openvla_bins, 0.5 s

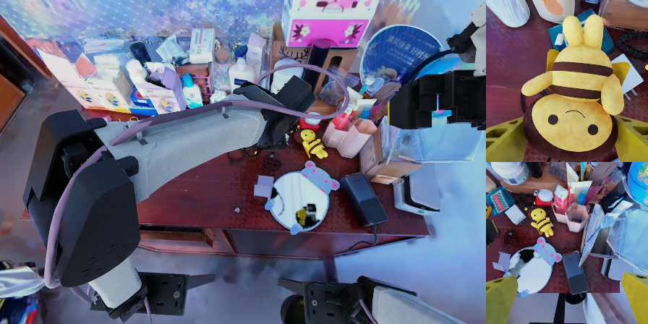R 291 -74 319, 2 -1 100, 100 0 -2, 94. L 38 -66 550, -5 -5 100, 100 -8 5, 71. Camera 556, -2 -47 -88

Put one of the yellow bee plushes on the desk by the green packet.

128 128 128 128 128 128 255 87 110 142 127 140 149 172
